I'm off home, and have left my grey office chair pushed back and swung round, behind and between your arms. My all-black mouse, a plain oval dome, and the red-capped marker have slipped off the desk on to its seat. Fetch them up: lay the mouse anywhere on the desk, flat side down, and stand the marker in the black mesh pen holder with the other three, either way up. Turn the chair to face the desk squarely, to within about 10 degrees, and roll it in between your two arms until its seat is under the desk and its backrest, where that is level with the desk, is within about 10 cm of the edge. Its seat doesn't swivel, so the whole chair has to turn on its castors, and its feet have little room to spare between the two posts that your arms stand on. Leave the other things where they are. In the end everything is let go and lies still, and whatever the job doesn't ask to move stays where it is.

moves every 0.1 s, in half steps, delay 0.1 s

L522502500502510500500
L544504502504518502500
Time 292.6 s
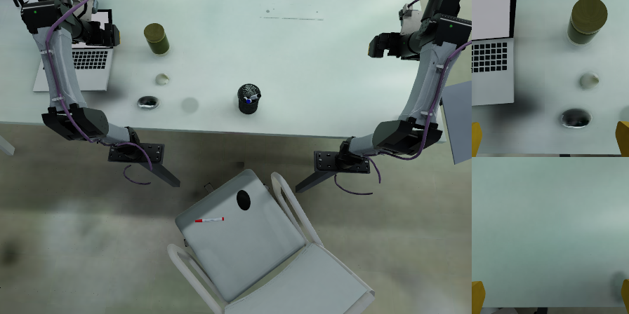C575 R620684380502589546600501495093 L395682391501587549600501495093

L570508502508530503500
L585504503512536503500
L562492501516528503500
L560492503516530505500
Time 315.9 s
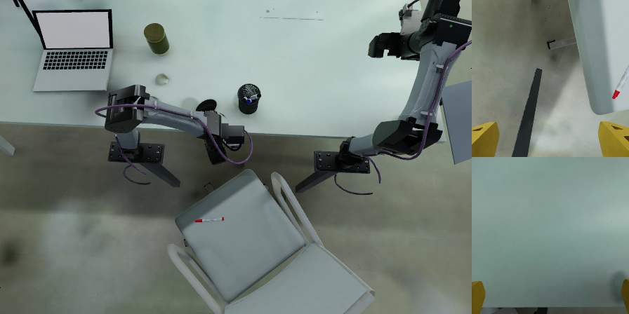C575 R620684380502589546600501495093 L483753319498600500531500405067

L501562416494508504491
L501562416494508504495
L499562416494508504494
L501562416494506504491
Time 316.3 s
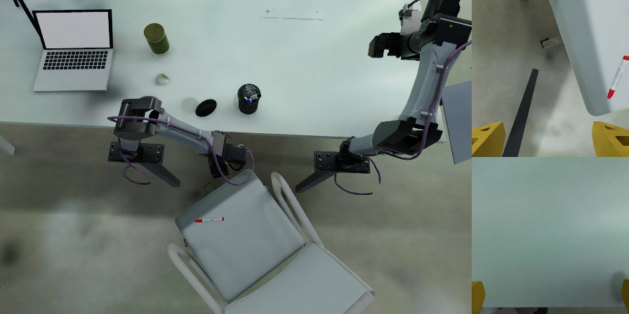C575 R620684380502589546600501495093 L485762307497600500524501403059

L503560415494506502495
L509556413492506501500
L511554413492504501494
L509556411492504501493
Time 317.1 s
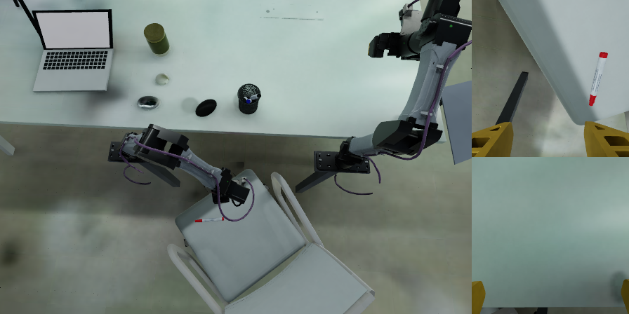C575 R620684380502589546600501495093 L487780283495600501514502401047

L487564419494502504500
L485566423494500504500
L484568425495500506500
L482570431495500506500
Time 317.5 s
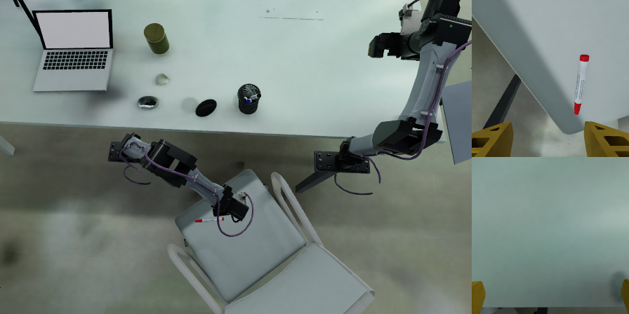C575 R620684380502589546600501495093 L487789271495600501510502401047

L481566441495500506500
L478560452497498506500
L479552460497498506500
L481538469497498506500
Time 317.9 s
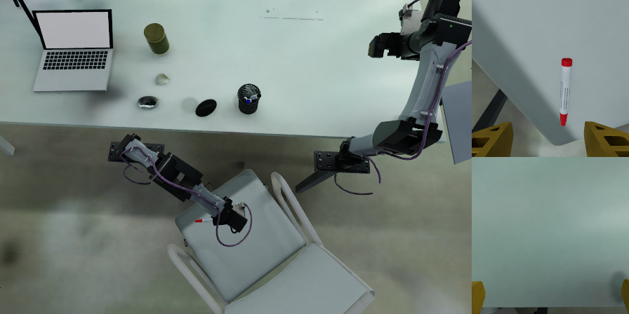C575 R620684380502589546600501495093 L486799264494600501509502400047

L482532475497500506500
L480530480497500506500
L478532482497500506500
L476534482497500506500
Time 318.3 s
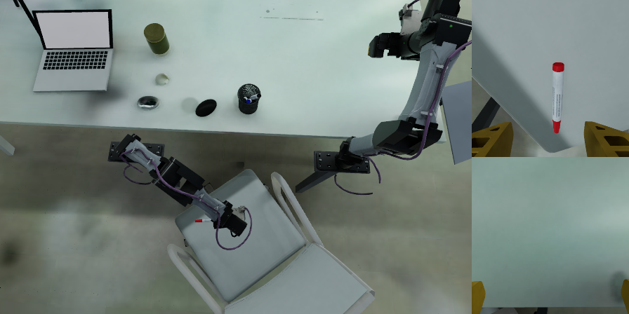C575 R620684380502589546600501495093 L486802261495600501510502400047

L477532484497500506500
L478532482497500506500
L478530482497502506500
L479526484497502506500
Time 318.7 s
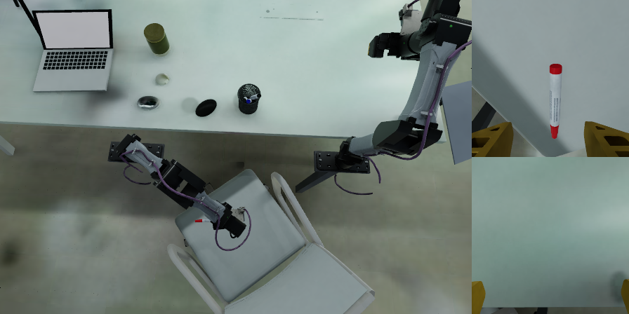C575 R620684380502589546600501495093 L486805260495600501510502400047

L477522486497502508500
L477516490497500508500
L479514490497500508500
L477514492497500508500
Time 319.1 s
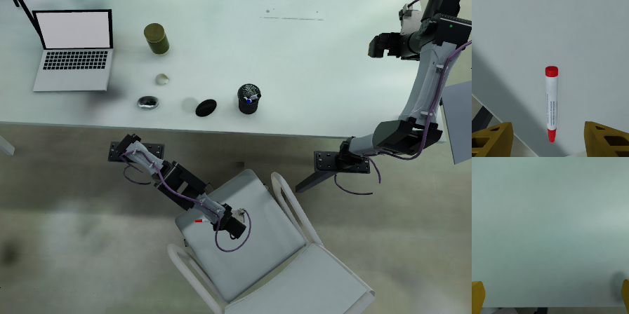C575 R620684380502589546600501495093 L486806259495600501509501400047

L477514492497500508500
L479514494499500506500
L484508495
L492504499
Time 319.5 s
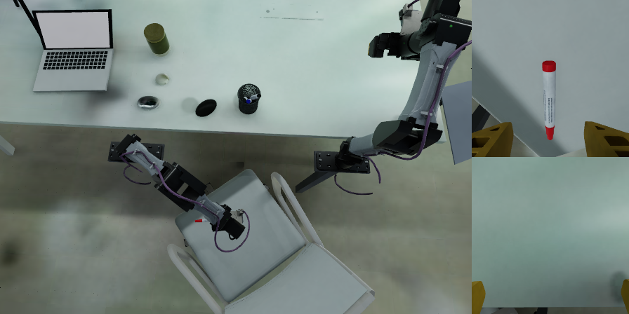C575 R620684380502589546600501495093 L484808258492600500509501400047

hold
L498502504
L498500504
L498500504
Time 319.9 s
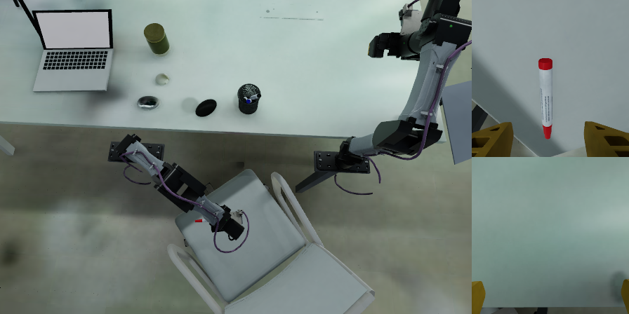C575 R620684380502589546600501495093 L483808257492600499509500400047

L499500506
L499500506
L499500506
L496500504
L496500504
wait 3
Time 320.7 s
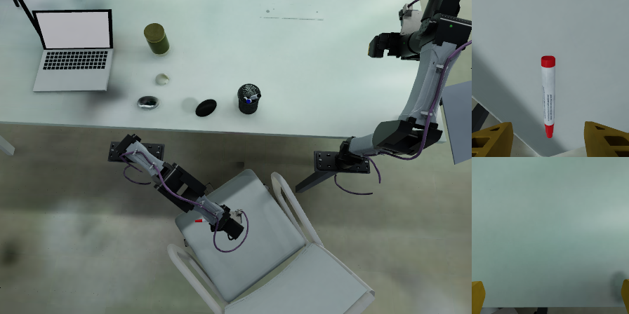C575 R620684380502589546600501495093 L483808258491600500509501400047

hold
L506526501
L508550505
L506550505
L506552501
L516542495
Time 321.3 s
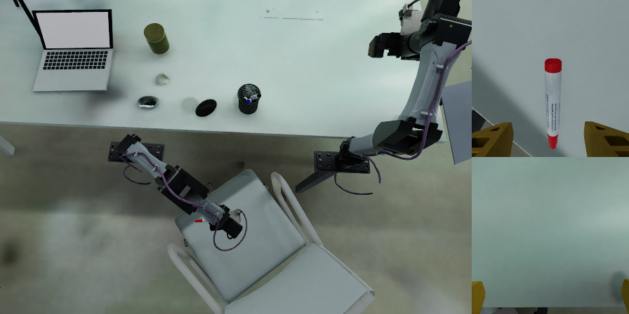C575 R620684380502589546600501495093 L481815259489599501509502400047

L521540490496502494500
L519538490496502496500
L516532495
L516526495
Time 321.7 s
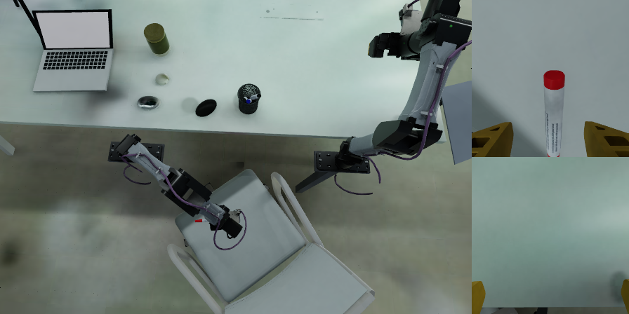C575 R620684380502589546600501495093 L481821259490599501509502400047

L514522495
L513520493
L514520495
L514522495
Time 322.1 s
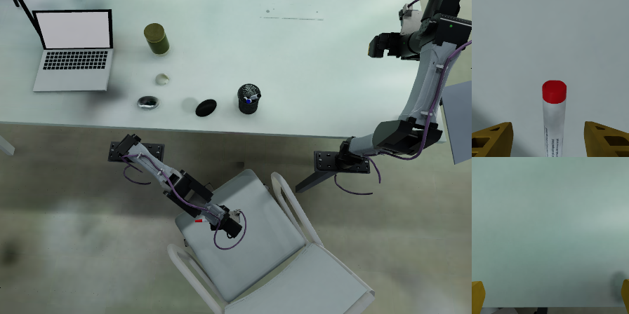C575 R620684380502589546600501495093 L481824259490599501509502400047

L514518495
L514512495
L512506495
L513504493
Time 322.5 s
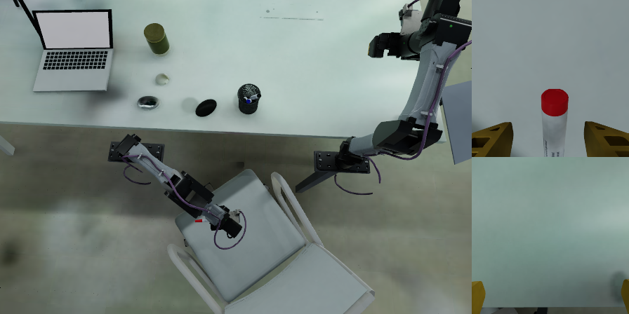C575 R620684380502589546600501495093 L481827259490600501509501400047

L514502495
L510502495
L504502500
hold
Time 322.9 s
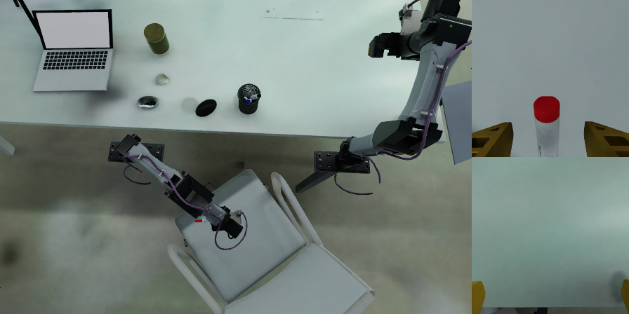C575 R620684380502589546600501495093 L483827258491600500509500400047

L500502502500500500495
L500500500500500500495
L500500500500500500490
L500500500500500500490
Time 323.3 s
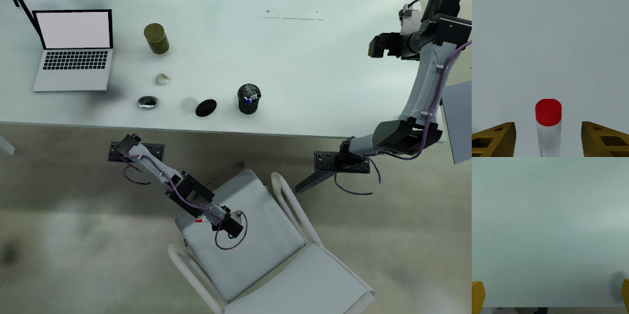C575 R620684380502589546600501495093 L483827259491600500508500400041

L500500500500500500490
L500500500500500500490
L500500500500500500490
L500500500500500500490
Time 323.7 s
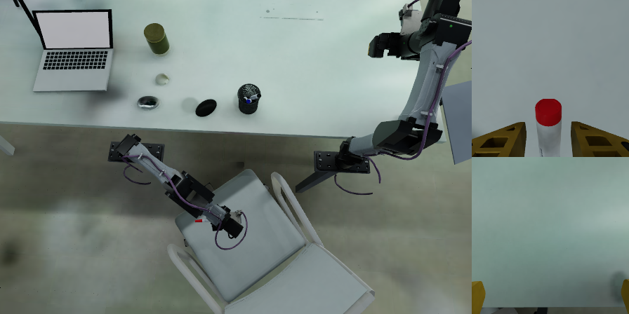C575 R620684380502589546600501495093 L483827259491600500508500400026

L500500500500500500490
L500500500500500500490
L500500500500500500492
L500500500500500500493
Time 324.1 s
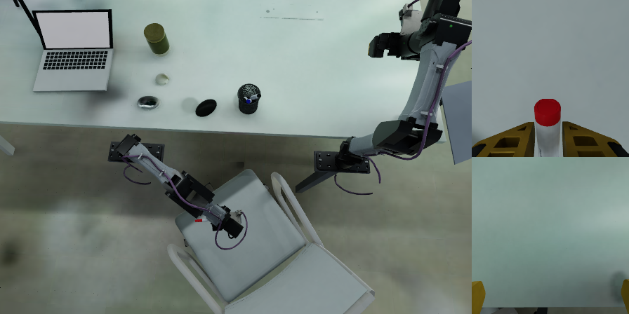C575 R620684380502589546600501495093 L483827259491600500508500400015

L500500500500500500495
L500500500500500500495
L500500500500500500505
hold
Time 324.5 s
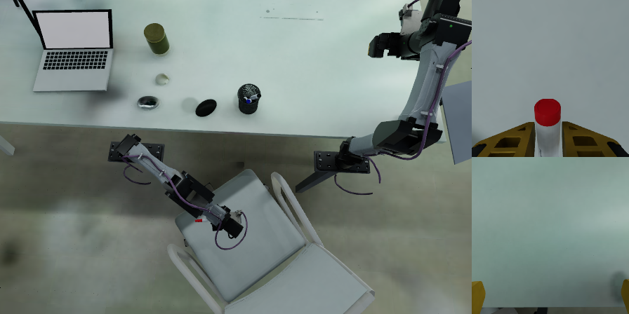C575 R620684380502589546600501495093 L483827259491600500508500400015

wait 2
L503474508500498500500
L507450515500496500500
L509412533498492496500
L516376543493490491500
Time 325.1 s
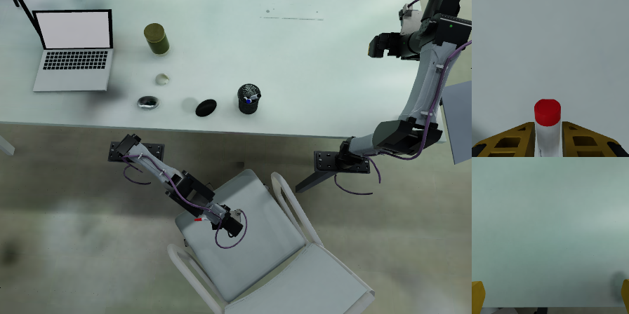C575 R620684380502589546600501495093 L481826261490599501510502400015

L528348544484492479500
L540342541477494470500
L534348545475498462500
L526358552474500458500
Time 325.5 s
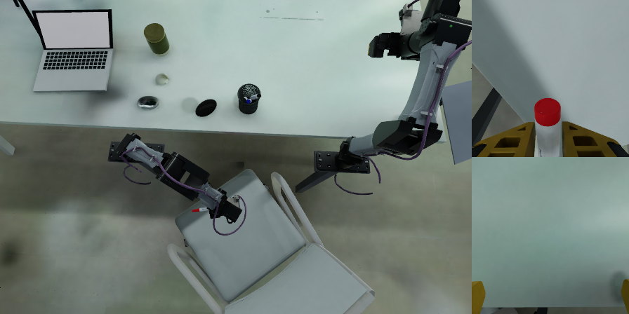C575 R620684380502589546600501495093 L481807272495600496516497401015

L521362554474500456500
L524362552476500452500
L526358552478500448500
L526358552479502446500
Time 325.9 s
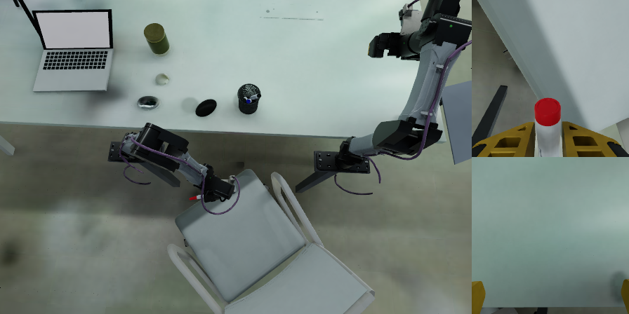C575 R620684380502589546600501495093 L480787285512598487518485403015

L525358554483502445500
L523360556485500447500
L521360556489500447500
L517360559492498449500
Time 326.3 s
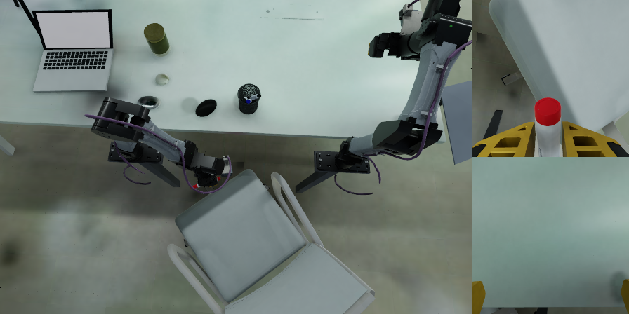C575 R620684380502589546600501495093 L482767296535591481516474405015

L513364561498498450500
L507368562500498454500
L505378564504498457500
L505382564507496459500
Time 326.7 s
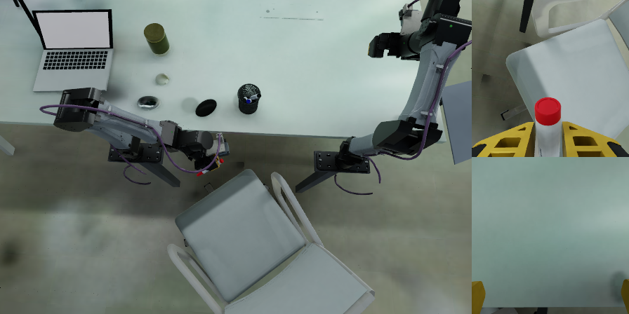C575 R620684380502589546600501495093 L486744308560578482513468406015

L512382565511496459500
L520376565512496457500
L534366567516494452500
L544352571518494448500
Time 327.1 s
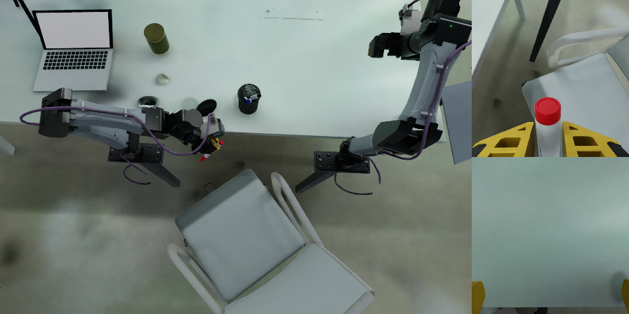C575 R620684380502589546600501495093 L487730320573567490515470406015

L550348574522494446500
L557344579525492442500
L546372550522498450500
L551372554526496450500
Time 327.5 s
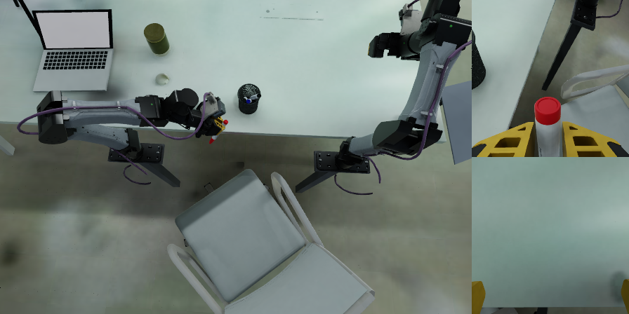C575 R620684380502589546600501495093 L492716333583555501517476405015

L556368566530494449500
L564356593535490443500
L550372568530494449500
L548368568532494447500
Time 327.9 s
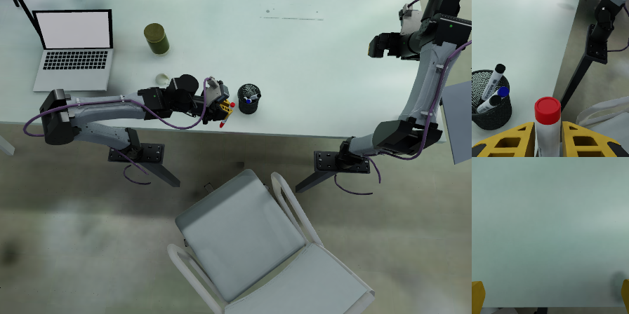C575 R620684380502589546600501495093 L499706345589543512520483404015

L546376564532494453500
L547374578532492453500
L543378579532490455500
L530390550527496460500
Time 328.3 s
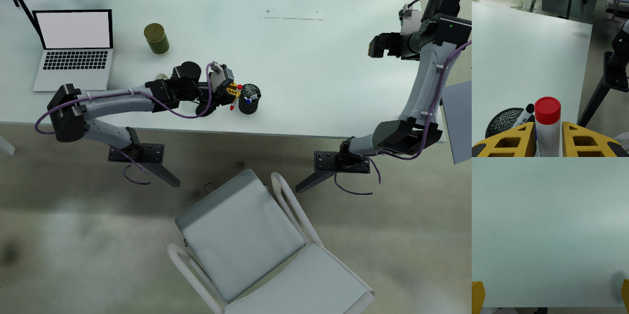C575 R620684380502589546600501495093 L505699357593532521525491404015

L526402546525496464500
L522410546523494468500
L522416550522494470500
L518418547520494470500
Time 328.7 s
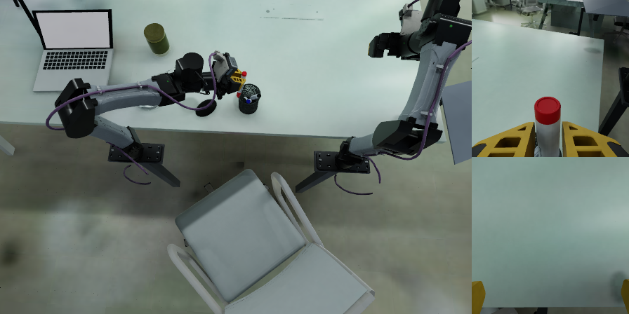C575 R620684380502589546600501495093 L509696366593525526528495404015

L512420529520496472500
L512424523518498474500
L510428519516498475500
L510432521514496477500
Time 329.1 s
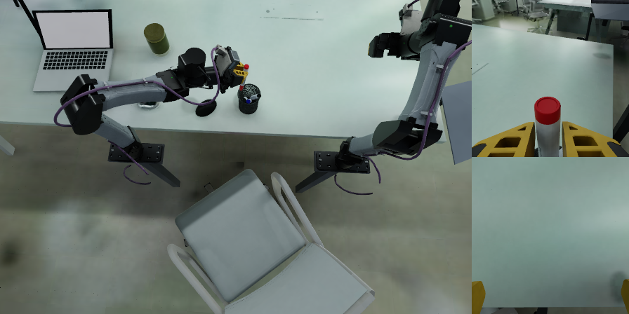C575 R620684380502589546600501495093 L510695372593522530531497405015

L508436519514496477500
L507434517514498477500
L508432519514496477500
L508432521514496479500
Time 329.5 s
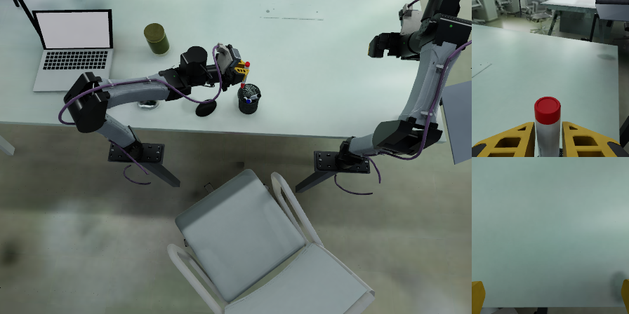C575 R620684380502589546600501495093 L511696374593521531533497406015

L507430515514498479500
L505430510514498479500
L502432506514498479500
L502432504514500479500
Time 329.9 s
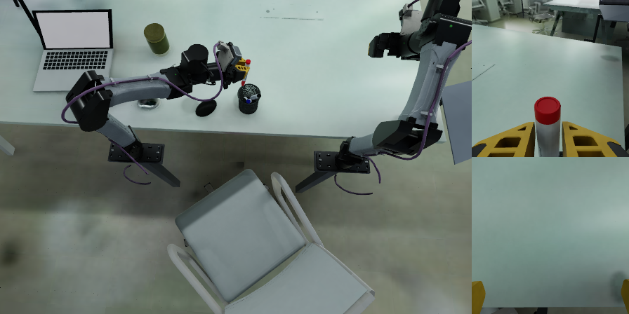C575 R620684380502589546600501495093 L511696376592521533534497406015

L502432504514500479500
L502434504514500479500
L502438502512500481500
L502448500509500485500
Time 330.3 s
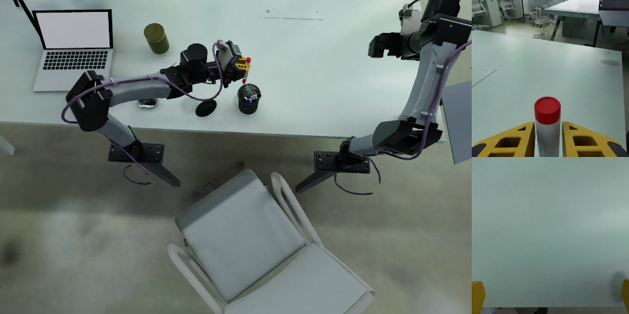C575 R620684380502589546600501495093 L512694377593517533534498406015

L500462498507500489500
L498476498503500494500
L496486496
L496490496
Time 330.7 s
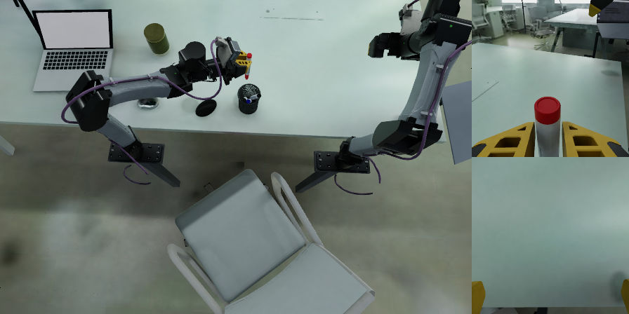C575 R620684380502589546600501495093 L512689377594511534534500406015

L496494496
L498498498
hold
L500506500
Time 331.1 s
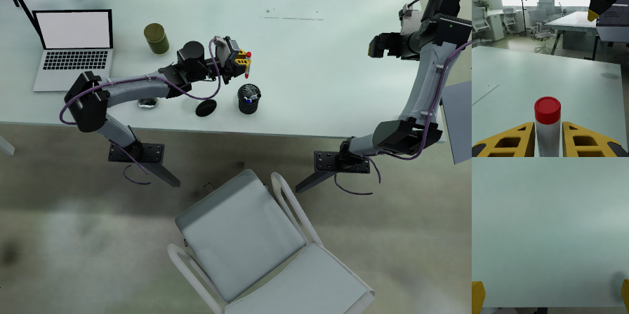C575 R620684380502589546600501495093 L512687377594510534534500406015

L500506500
L500506500
L500506500
L500506500
L500506500
L500506500
L500506500
L500534498
L502562496
L501592494
L504614496
L506600498
